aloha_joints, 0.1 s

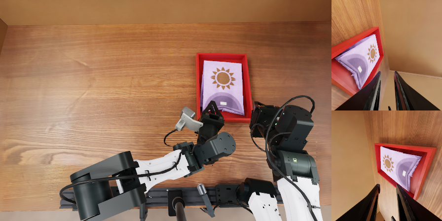R joints -10 43 29 -24 -8 87, 271 -272 168, 78 -1 -62, -62 6 -78, 25. L joints -69 107 54 29 -52 -106, 283 -130 159, 94 -25 -25, 23 -12 97, 24. Camera 62 26 791, 31 -1 -95, -2 -100 0
[-1.212, 1.871, 0.939, 0.502, -0.913, -1.847, 0.26, -0.175, 0.755, 0.507, -0.417, -0.134, 1.523, 0.27]

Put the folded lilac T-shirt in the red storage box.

[-1.225, 1.836, 0.984, 0.458, -0.941, -1.865, 0.27, -0.190, 0.748, 0.577, -0.457, -0.155, 1.510, 0.27]
